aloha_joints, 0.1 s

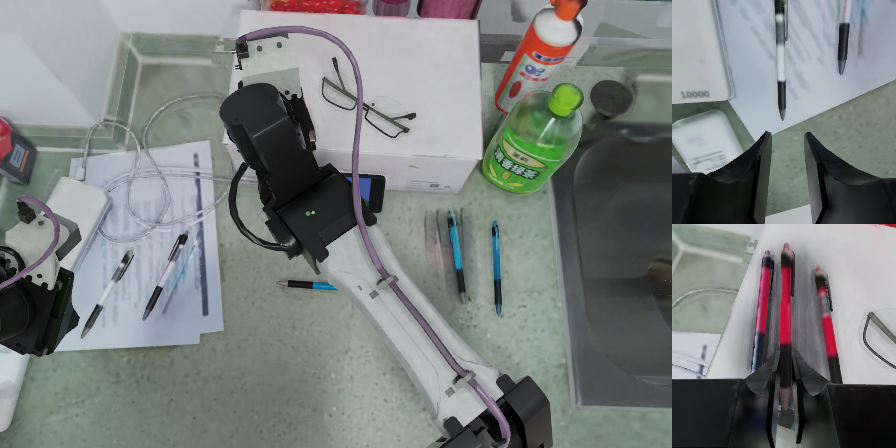R joints 40 148 142 -20 21 11, 562 94 163, 88 26 -41, 29 -96 -1, 9. L joints 10 80 56 -42 13 27, 291 337 101, 42 -15 -89, -34 -94 0, 27. Camera 220 -15 760, 31 2 -95, 8 -100 0
[0.171, 1.397, 0.976, -0.738, 0.227, 0.472, 0.31, 0.699, 2.579, 2.478, -0.350, 0.371, 0.185, 0.11]

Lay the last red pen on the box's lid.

[0.171, 1.397, 0.976, -0.738, 0.227, 0.472, 0.32, 0.686, 2.629, 2.531, -0.386, 0.350, 0.173, 0.00]
